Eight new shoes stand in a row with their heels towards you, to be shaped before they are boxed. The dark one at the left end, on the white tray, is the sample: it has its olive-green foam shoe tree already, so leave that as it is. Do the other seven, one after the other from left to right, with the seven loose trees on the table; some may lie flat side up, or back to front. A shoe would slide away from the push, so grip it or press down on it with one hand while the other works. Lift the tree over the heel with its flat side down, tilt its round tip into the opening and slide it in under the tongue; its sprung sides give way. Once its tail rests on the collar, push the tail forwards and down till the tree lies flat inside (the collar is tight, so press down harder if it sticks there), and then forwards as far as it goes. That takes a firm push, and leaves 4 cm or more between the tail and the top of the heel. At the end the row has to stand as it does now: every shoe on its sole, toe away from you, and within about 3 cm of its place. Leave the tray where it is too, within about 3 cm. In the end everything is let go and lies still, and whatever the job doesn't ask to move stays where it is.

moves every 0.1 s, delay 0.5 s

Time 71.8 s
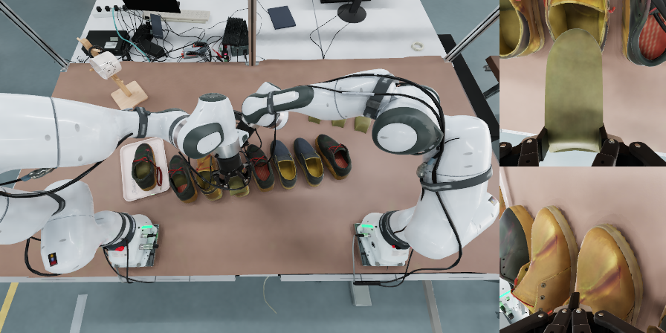C570 R473714345446572456574566517000e591603315 L485685296511590459597499524054e388564273

R502497499 L501502503
R503498499 L501502502
R503499500 L501502502
R503499499 L501502502
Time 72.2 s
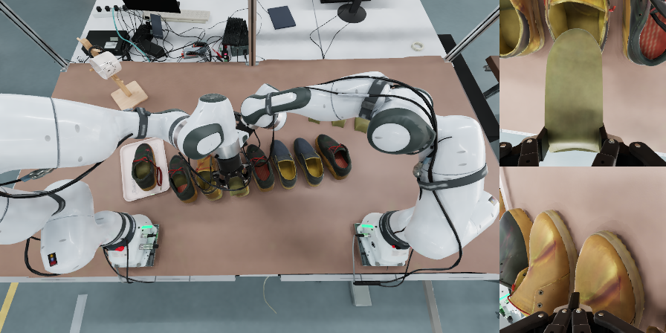C570 R471716346445571457572567517000e590606317 L485685295511590459597499524054e388564273

R503499499 L501501502
R503499499 L502500502
R503499499 L501500501
R503499499
R503499499
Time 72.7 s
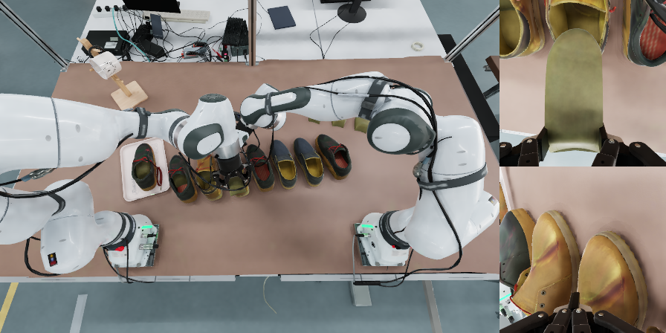C570 R470716346444571457572567517000e590606317 L485685295510590459597500524054e388564273

R503499499
R503499499
R503500499
R503502498
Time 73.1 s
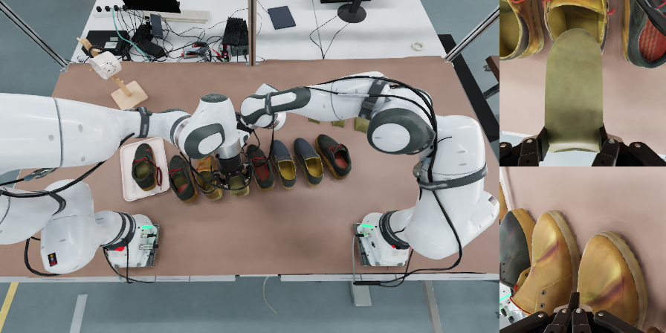C570 R470716346444571457572567517000e590606317 L485686296510591459597500524054e389565273

R503505497 L498507499
R502507497 L498514499
R501508498 L498523500499501500490
R500507499 L498530500
R499508500 L498534501498501499490
R499508501 L499535501497501498490
R499510501 L499532507497500497490
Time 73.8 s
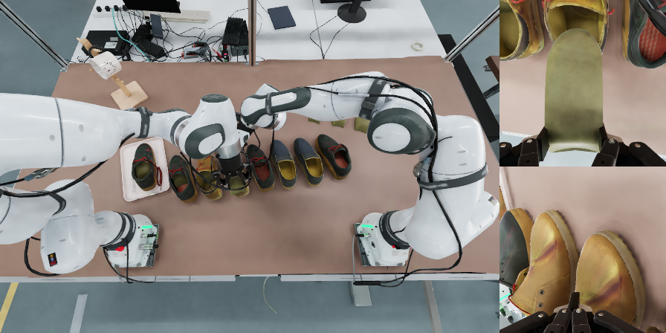C570 R471716346445571457572567517000e590606317 L485686296510591459597500524054e389565273

R499511501 L498529514498499496490
R500513500 L497525520500499496490
R500514500 L497522522500499497490
R499514501 L498519523501499497490
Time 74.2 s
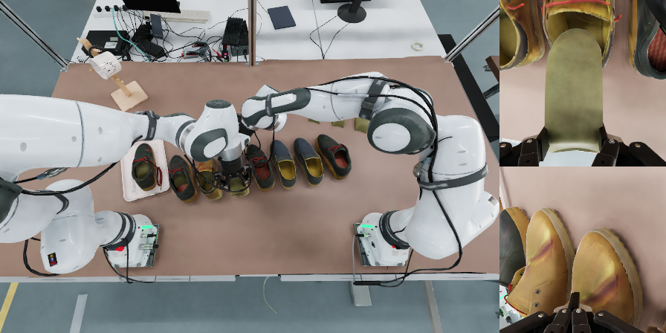C570 R472717345445571457573566517000e590606317 L485693297507591460597502523054e393566275

R498513501 L499518524501500497490
R498513501 L498518527503500497490
R498513501 L497518529504500498490
R498513501 L497515525503500499490
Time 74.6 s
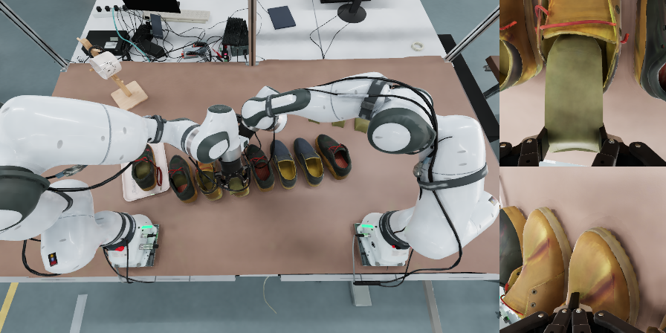C570 R472719345445572457573566517000e590606317 L483703301506591460597503523054e399568278

R498513501 L497511521503501499490
R498513500 L498507514
R498513500 L498504509
R498513500 L498502505501502498526
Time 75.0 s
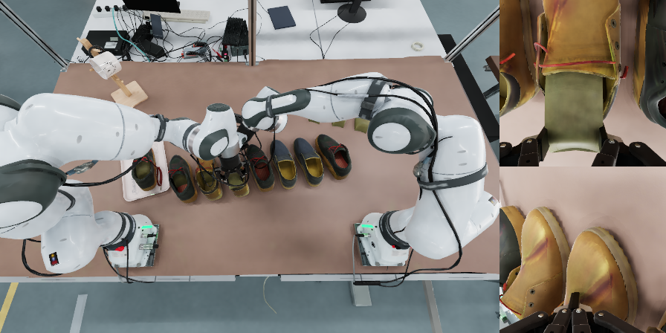C570 R473719345445572457573566518000e591606317 L481708308507593463597502524054e403570280

R498513500 L498501504500502498526
R498513500 L498501504500502499526
R498513500 L498501503500502499521
R498513500 L498501503500501499507
